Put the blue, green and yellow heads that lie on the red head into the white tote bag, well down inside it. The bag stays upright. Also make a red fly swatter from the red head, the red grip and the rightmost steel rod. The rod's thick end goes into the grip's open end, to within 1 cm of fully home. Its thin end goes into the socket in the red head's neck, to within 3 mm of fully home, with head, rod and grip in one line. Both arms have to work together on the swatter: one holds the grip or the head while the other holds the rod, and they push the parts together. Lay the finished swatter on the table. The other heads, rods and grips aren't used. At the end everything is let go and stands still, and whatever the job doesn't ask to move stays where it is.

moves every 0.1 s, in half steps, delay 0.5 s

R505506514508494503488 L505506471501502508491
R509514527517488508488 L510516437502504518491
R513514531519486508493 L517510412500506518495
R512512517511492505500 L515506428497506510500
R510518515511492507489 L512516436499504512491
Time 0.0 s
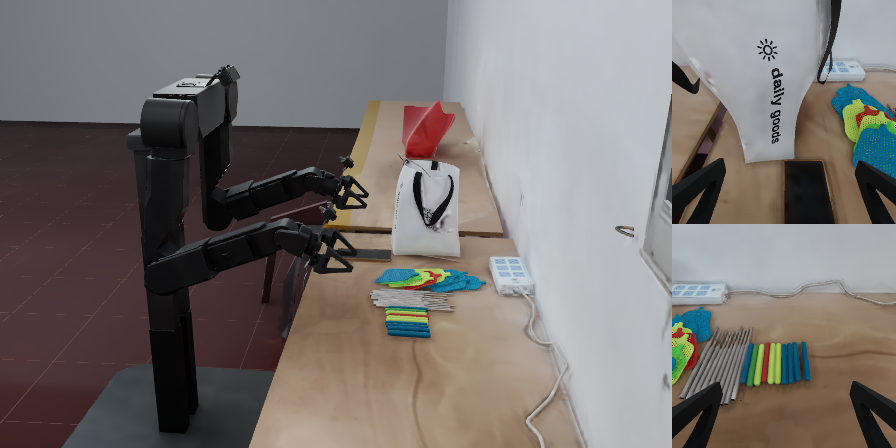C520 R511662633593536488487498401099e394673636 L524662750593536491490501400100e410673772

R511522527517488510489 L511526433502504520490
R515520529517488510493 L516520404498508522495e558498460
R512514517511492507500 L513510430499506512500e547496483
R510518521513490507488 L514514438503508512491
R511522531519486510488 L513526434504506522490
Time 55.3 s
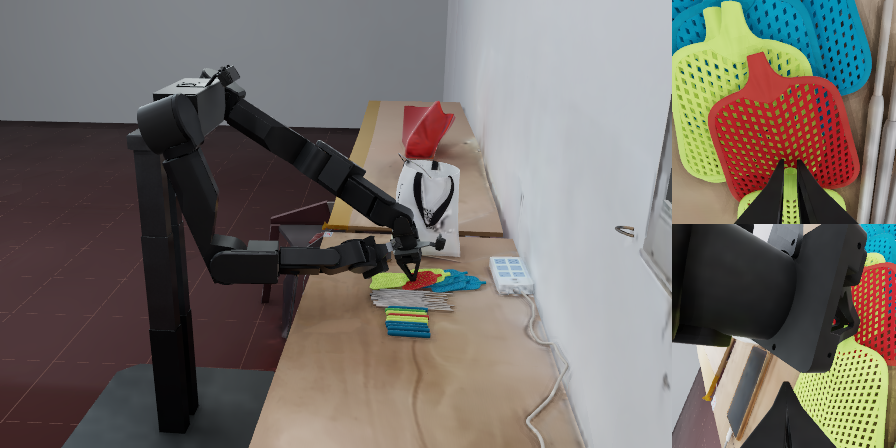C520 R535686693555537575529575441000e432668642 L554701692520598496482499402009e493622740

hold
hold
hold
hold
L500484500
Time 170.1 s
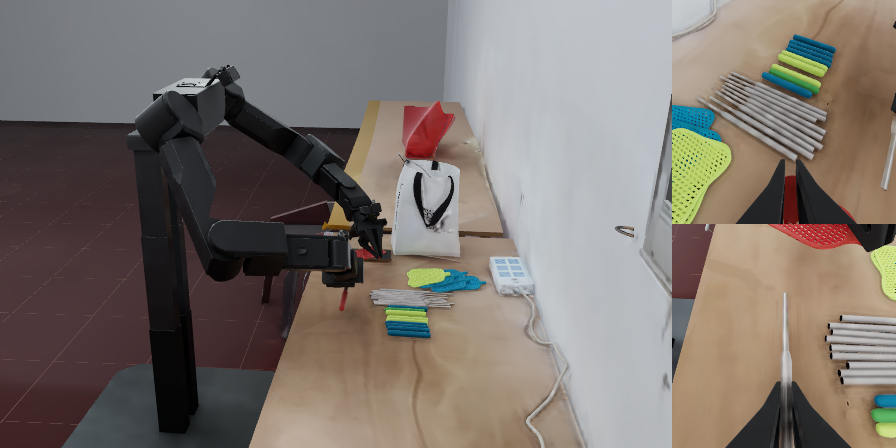C520 R507689658512571570599493490008e442631589 L527681685527559423405502468008e484627788

L480520522506532497493
L481528512508532497493
L482528504506520499493
L483524492504516500493
L481522496504518498493
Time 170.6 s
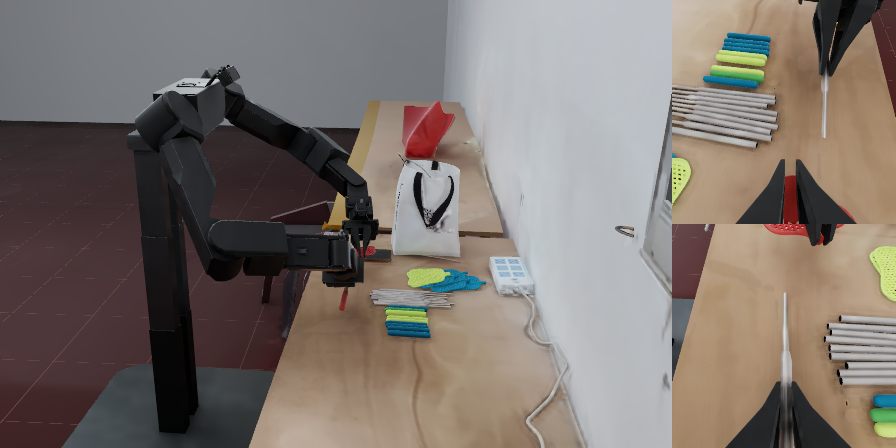C520 R507689658512571570599493490008e442631589 L516682690497559419400503506008e486622789

L486524497506516497493
L487518495504514500493
L492514499504510500493
L498514498506504497493
L498512496
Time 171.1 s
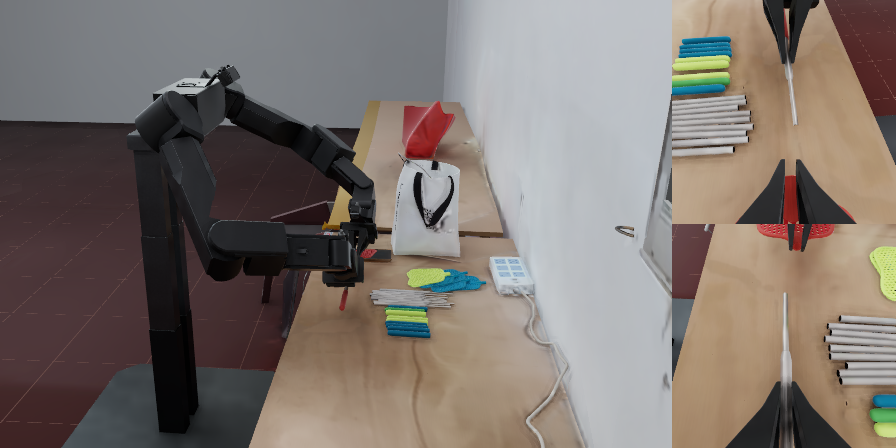C520 R507689658512571570599493490008e442631589 L512686689483561422403503524008e489619785

L495510490504504500493
L493510489
L497510494
L498508502
L499508506
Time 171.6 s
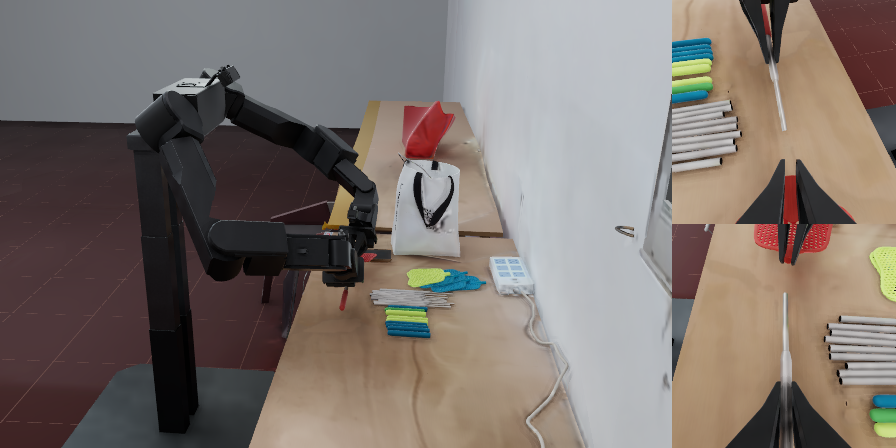C520 R507689658512571570599493490008e442631589 L511687688479561424404503529008e491619781

L499508506
L497508506
L497508506
L498506504
L498504504
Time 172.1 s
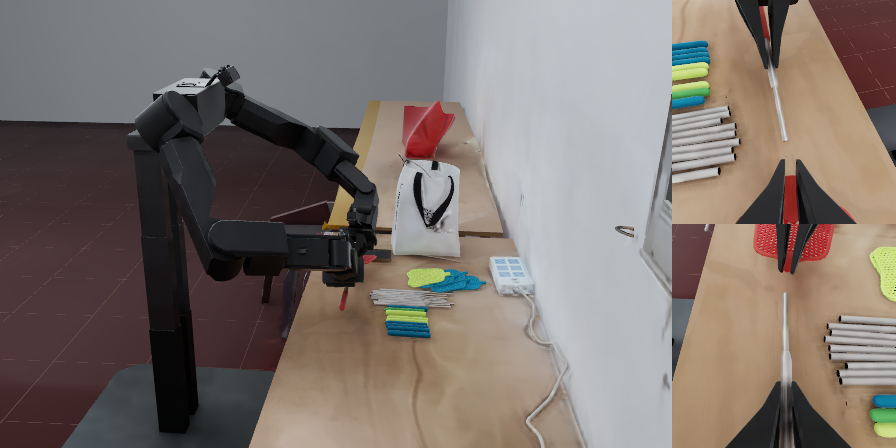C520 R507689658512571570599493490008e442631589 L510687685478561424405503530008e491619779

L500504504
L500502502
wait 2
L499502494496492500493
L501504488494486503493
L487502487494490505493
L478502486493490507493
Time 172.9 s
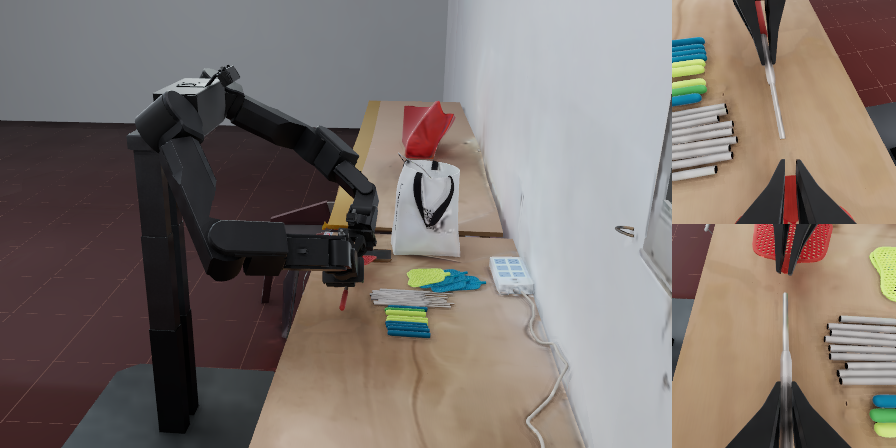C520 R507689658512571570599493490008e442631589 L510688686478562425405503531008e491620779

L480498484491488507493
L485498489491490507493
L483498492495496507493
L487498489
L489494489
L487494489
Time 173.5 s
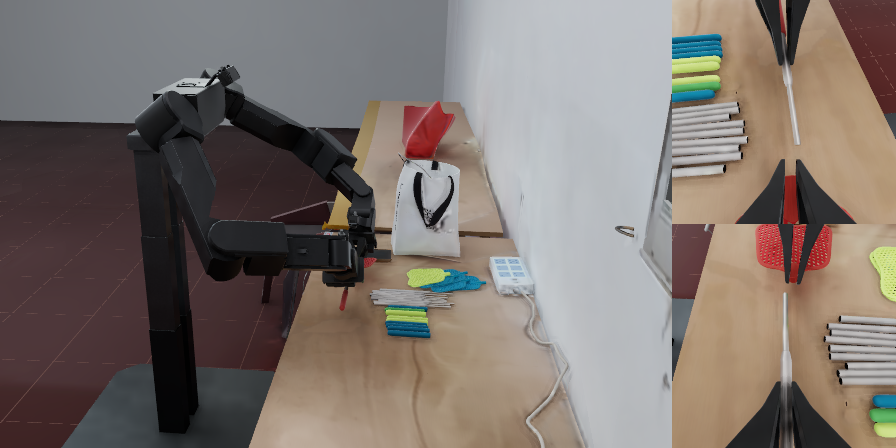C520 R507689658512571570599493490008e442631589 L512689683487561422402504519008e490622780

L489494493
L487494493494500503493
L487494491494500503493
L485494491
L487498493
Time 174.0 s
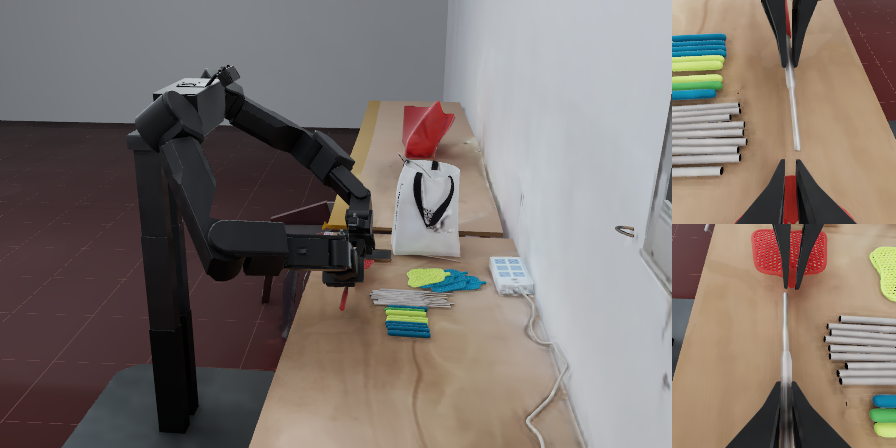C520 R507689658512571570599493490008e442631589 L511690682488560421402503517008e489624780

L494498497
hold
hold
hold
hold
hold
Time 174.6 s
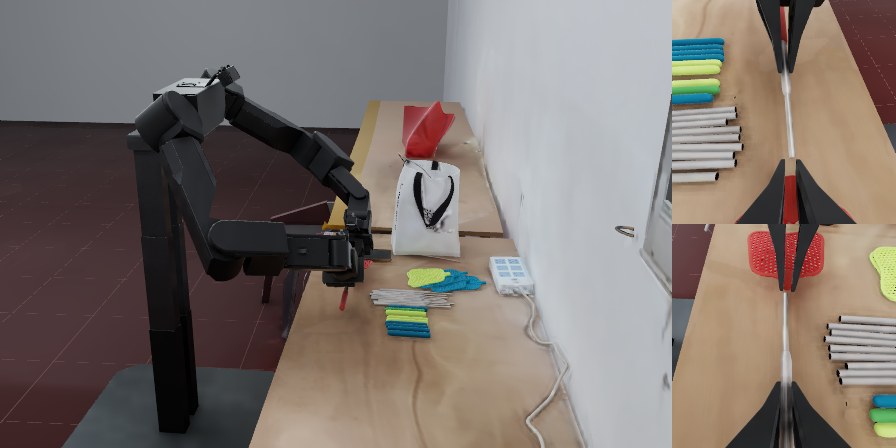C520 R507689658512571570599493490008e442631589 L510689681487559420402503517008e489624780

hold
L498496496
L495494492
L497496494
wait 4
L502502498
L502502496
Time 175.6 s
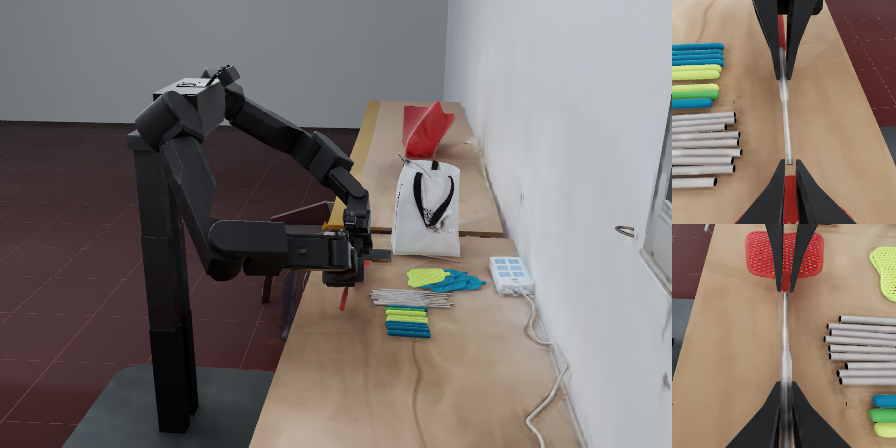C520 R507689658512571570599493490008e442631589 L509688680487558419402503517008e488625780

L501502494
L499502492
L499500492
L497498492
L497498492
L497496492
L497496490
L497494488
L497496490
L499496494
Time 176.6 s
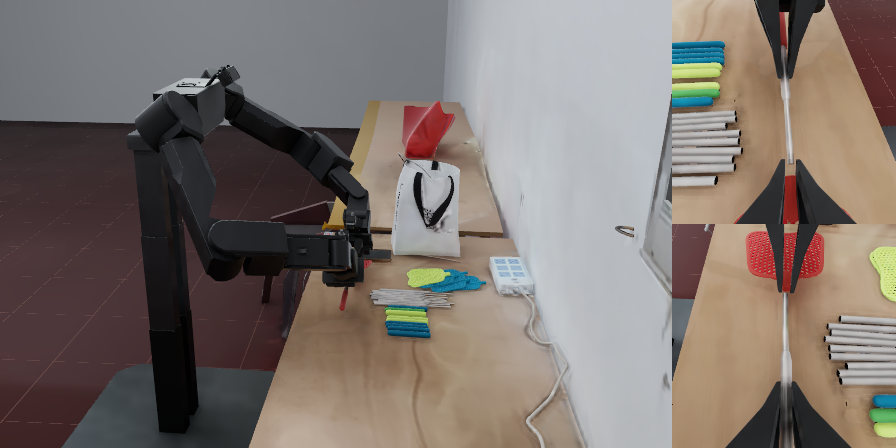C520 R507689658512571570599493490008e442631589 L510689680488558420401503517008e488625780

hold
hold
hold
hold
L500498498
hold
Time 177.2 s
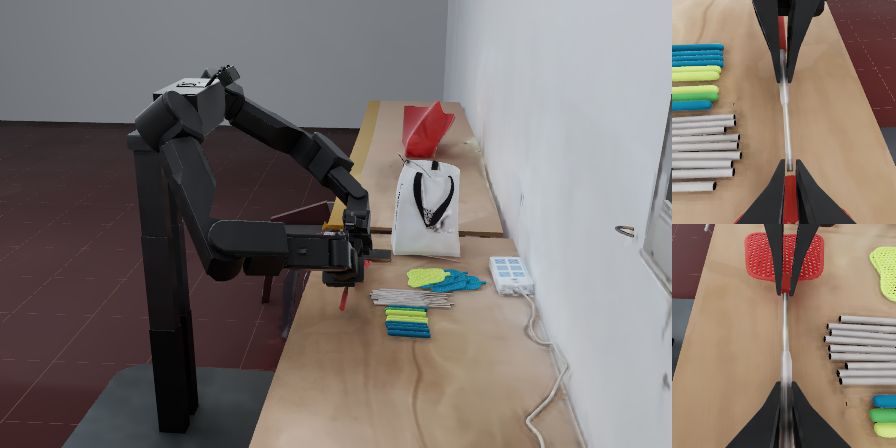C520 R507689658512571570599493490008e442631589 L509688679488558420401502517008e489625779

L500500498
L500502498
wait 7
L500502498
L502502496
L502502496502500500493
L499502494504500500493
L499500494506500499493
L499498494506500501493
L499498494506500499493
L501496494508502499493
L499496494508502499493
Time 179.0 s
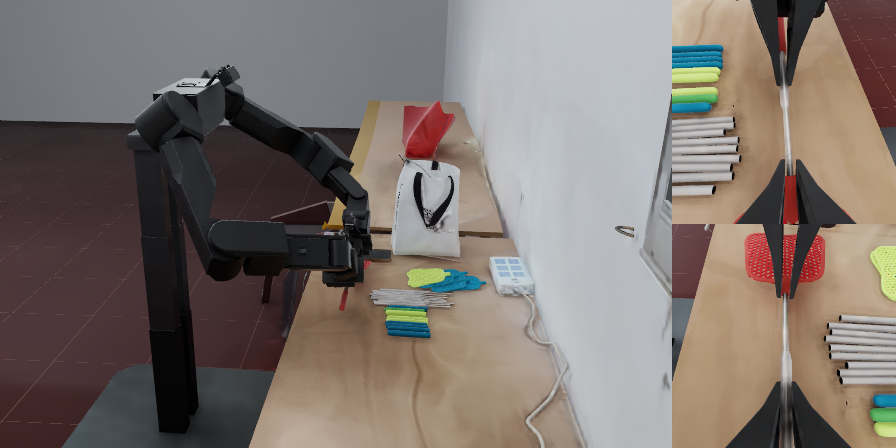C520 R507689658512572569599493490008e442631589 L509689678488560421402502517008e489625778

L501494494508502497493
L499496492508500499493
L497496492508502499493
L497496492506502497493
L497494490506502497493
